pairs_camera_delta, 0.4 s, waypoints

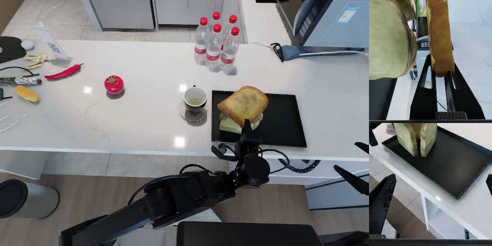R 451 93 522, -59 -57 57, 79 -55 28, 101. L 195 -3 607, 8 -89 45, -1 -45 -89, 10. Camera 693, 0 -45 -89

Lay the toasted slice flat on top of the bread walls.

R: position x=+0 y=+0 z=+0 grip=+1 | L: position x=+2 y=+2 z=+6 rotation rx=-0.2 ry=-0.6 rz=+0.3 grip=-2
